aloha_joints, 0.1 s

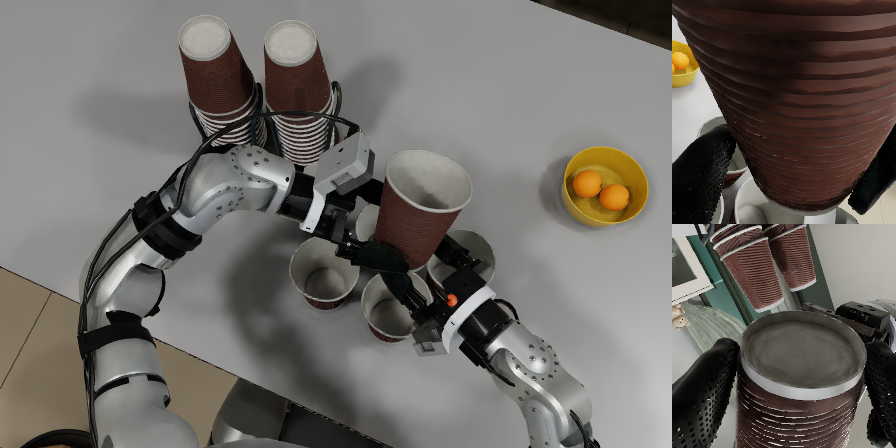R joints -25 -42 13 -21 -97 -43 -9, 305 3 245, 44 89 -12, -80 45 38, 65. L joints -59 50 -31 6 -76 57 -41, 313 11 266, 13 -96 -26, -87 -24 42, 78. Camera 67 -16 961, 31 13 -94, 38 -92 0
[-1.028, 0.868, -0.536, 0.110, -1.323, 1.000, -0.723, 0.99, -0.439, -0.740, 0.232, -0.366, -1.700, -0.743, -0.158, 0.83]

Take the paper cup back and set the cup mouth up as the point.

[-1.048, 0.844, -0.533, 0.130, -1.329, 1.006, -0.692, 1.00, -0.447, -0.780, 0.271, -0.366, -1.679, -0.695, -0.157, 0.80]
